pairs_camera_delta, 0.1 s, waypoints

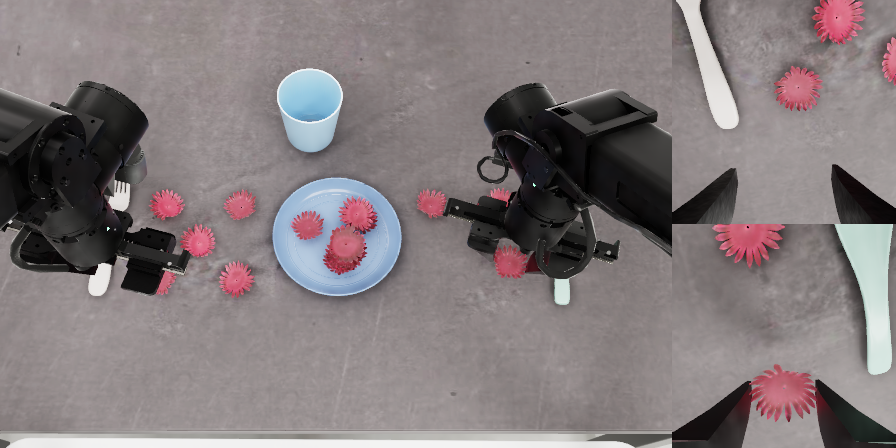R 191 41 736, -1 44 90, 95 29 -13, 36. L -219 50 671, -2 43 90, 97 24 -9, 54. Camera 730, 2 -42 -91

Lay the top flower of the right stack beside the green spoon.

R: position x=+10 y=+10 z=+19 rotation rx=+1.2 ry=-0.5 rz=-0.6 grip=-5 | L: position x=-1 y=+0 z=+0 rotation rx=+0.3 ry=+0.1 rz=-0.4 grip=+1
